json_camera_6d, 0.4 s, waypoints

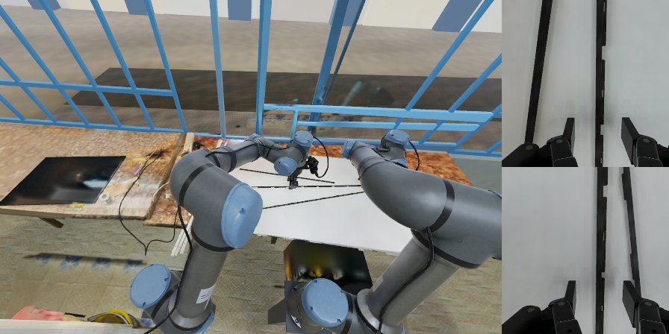R 572 81 990, 0 64 77, 2 77 -64, 45. L 200 86 986, -1 64 77, 2 77 -64, 45. Camera 899, 3 -64 -77
{"right": {"position": [0.572, 0.081, 0.990], "rotation": [1.000, -0.011, 0.015, 0.018, 0.766, -0.643], "gripper": 0.045}, "left": {"position": [0.200, 0.086, 0.986], "rotation": [1.000, -0.013, 0.021, 0.023, 0.768, -0.640], "gripper": 0.045}}

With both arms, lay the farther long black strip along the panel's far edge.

{"right": {"position": [0.571, 0.092, 0.999], "rotation": [1.000, -0.011, 0.014, 0.018, 0.766, -0.643], "gripper": 0.034}, "left": {"position": [0.201, 0.096, 0.994], "rotation": [1.000, -0.013, 0.021, 0.024, 0.768, -0.640], "gripper": 0.034}}
